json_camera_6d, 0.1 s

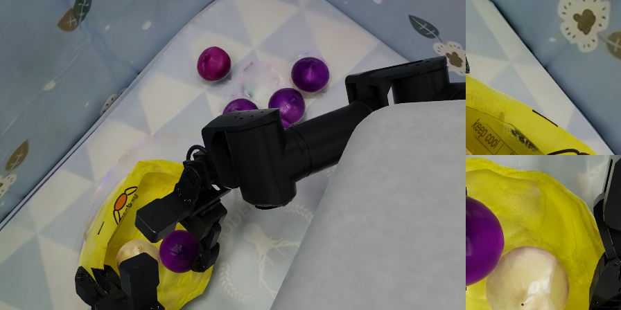R -100 187 807, -30 68 67, -71 -63 32, 73. L -264 207 767, -67 -31 67, 74 -21 64, 6. Camera 871, 0 -28 -96
{"right": {"position": [-0.100, 0.187, 0.807], "rotation": [-0.640, 0.375, -0.670, -0.708, -0.627, 0.325], "gripper": 0.073}, "left": {"position": [-0.264, 0.207, 0.767], "rotation": [0.057, -0.925, -0.376, 0.740, -0.214, 0.638], "gripper": 0.006}}

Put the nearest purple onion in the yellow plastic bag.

{"right": {"position": [-0.102, 0.190, 0.813], "rotation": [-0.642, 0.383, -0.664, -0.709, -0.625, 0.325], "gripper": 0.048}, "left": {"position": [-0.264, 0.207, 0.767], "rotation": [0.056, -0.925, -0.375, 0.740, -0.213, 0.638], "gripper": 0.000}}
